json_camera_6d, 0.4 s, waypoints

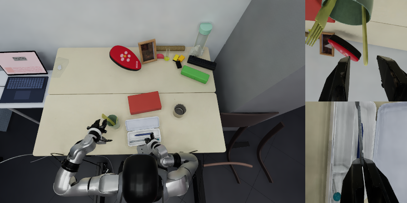R -37 218 924, -48 -10 87, -22 -95 -24, 3. L -264 101 855, 11 -53 84, -98 7 18, 33. Camera 1009, 1 -36 -93
{"right": {"position": [-0.037, 0.218, 0.924], "rotation": [-0.847, 0.305, -0.435, -0.219, -0.947, -0.236], "gripper": 0.003}, "left": {"position": [-0.264, 0.101, 0.855], "rotation": [0.156, 0.845, 0.511, -0.982, 0.075, 0.176], "gripper": 0.033}}

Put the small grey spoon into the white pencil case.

{"right": {"position": [-0.036, 0.225, 0.946], "rotation": [-0.844, 0.304, -0.441, -0.218, -0.947, -0.234], "gripper": 0.000}, "left": {"position": [-0.264, 0.101, 0.855], "rotation": [0.156, 0.845, 0.511, -0.981, 0.074, 0.177], "gripper": 0.034}}
